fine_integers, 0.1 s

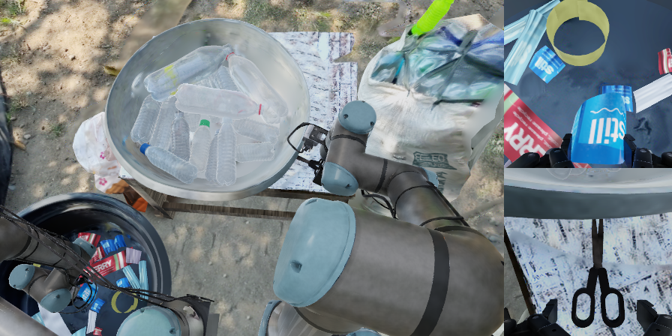R 474 -148 537, 3 8 -100, 93 -36 -1, 87. L 78 685 81, -6 -20 -98, -95 31 0, 57. Camera 71 -15 1498, 37 7 -93, 10 -99 -4
47398,-14794,53665,-25469,-17401,-1055,8720,7752,68451,8068,17422,-24004,1844,5663

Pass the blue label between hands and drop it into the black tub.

47418,-14812,53380,-25487,-17372,-1066,8760,7582,68392,6635,17387,-24000,1838,1789
